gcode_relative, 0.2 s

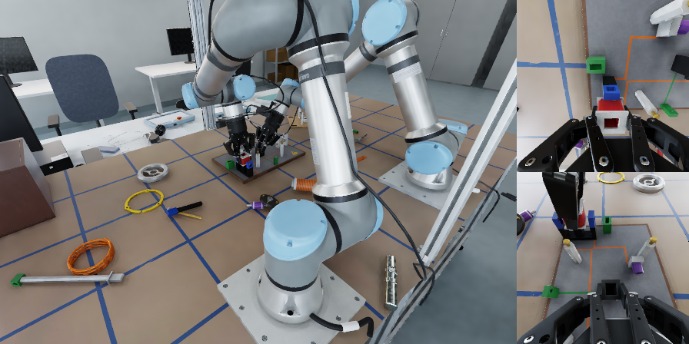R 565 -3 49, -1 57 -82, 100 2 0, 31. L 491 141 77, -26 -2 -96, 3 -100 1, 44. Camera -235 641 579, 66 -52 -54, -63 -78 -1

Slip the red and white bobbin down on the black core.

T1 G91 G1 X0.0 Y0.0 Z0.0 A0.0 B0.0 C0.0 S0.1
T2 G91 G1 X0.1 Y0.0 Z-2.8 A0.0 B0.0 C0.0 S4.5
